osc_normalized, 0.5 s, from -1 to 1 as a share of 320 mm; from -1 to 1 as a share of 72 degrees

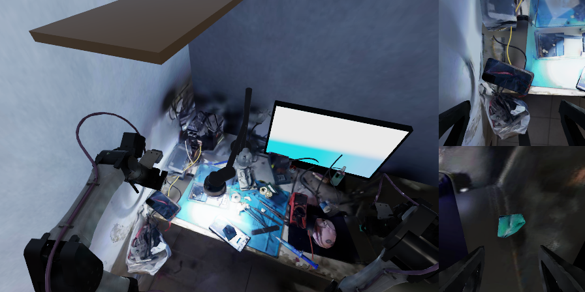R 256 -566 47, 31 -3 -95, -14 -99 -2, 54. L 343 275 240, 39 -11 -91, -26 -96 0, 89. Camera -95 20 879, 69 2 -72, 2 -100 -1

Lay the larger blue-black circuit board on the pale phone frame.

[0.000, 0.000, -0.001, 0.000, -0.002, 0.001, -0.18, 0.000, 0.000, 0.000, 0.000, 0.000, 0.000, -1.00]
